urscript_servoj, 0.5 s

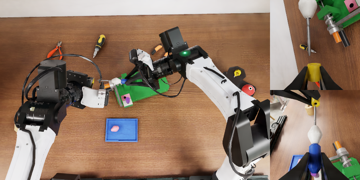R joints 23 108 85 -41 -62 -46, 330 50 212, -16 89 -42, 97 5 -25, 15. L joints -6 67 59 -40 15 95, 321 174 231, 61 -33 -72, -72 16 -68, 15. Camera 39 34 883, 36 0 -93, -2 -100 -1
servoj([0.3998, 1.8923, 1.4850, -0.7177, -1.0889, -0.7979]) # right
rq_move(214) # right
servoj([-0.1028, 1.1736, 1.0214, -0.6906, 0.2673, 1.6534]) # left
rq_move(214) # left

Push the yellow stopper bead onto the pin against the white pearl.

rq_move(255) # right
servoj([-0.0974, 1.1700, 1.0308, -0.6850, 0.2774, 1.6380]) # left
rq_move(255) # left
